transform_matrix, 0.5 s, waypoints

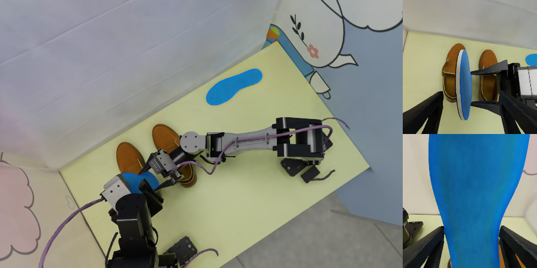R 246 178 218, 0 100 -7, 100 0 -3, 60. L 236 205 324, 60 -13 -79, 1 -99 16, 60. Camera 160 53 1051, 13 -10 -99, -60 -80 0
right matrix: 0.028 1.000 0.000 0.246 0.065 -0.002 0.998 0.178 0.997 -0.028 -0.065 0.218; gripper: 0.060
left matrix: 0.803 0.006 0.595 0.236 0.102 -0.987 -0.128 0.205 0.587 0.163 -0.793 0.324; gripper: 0.060

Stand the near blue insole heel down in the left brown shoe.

right matrix: 0.027 1.000 0.001 0.246 0.067 -0.003 0.998 0.178 0.997 -0.027 -0.067 0.218; gripper: 0.056
left matrix: 0.802 0.003 0.597 0.236 0.101 -0.986 -0.131 0.204 0.588 0.165 -0.792 0.324; gripper: 0.020
